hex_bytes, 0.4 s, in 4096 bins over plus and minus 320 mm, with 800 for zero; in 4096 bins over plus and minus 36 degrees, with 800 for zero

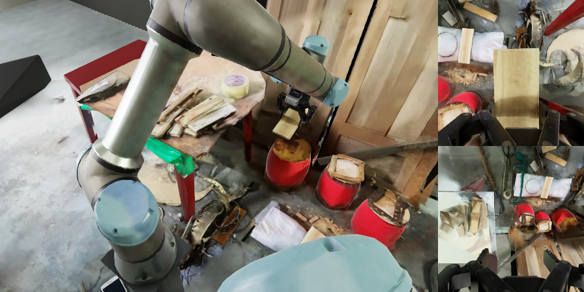R 601 279 178, 28 87 40, -81 -1 59, 88. L 268 708 795, -7 100 2, -83 -7 56, 68. Camera 1243, 0 73 69, 100 0 0

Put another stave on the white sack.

8008008008008008000008C15F4B4C7967F987AAE6
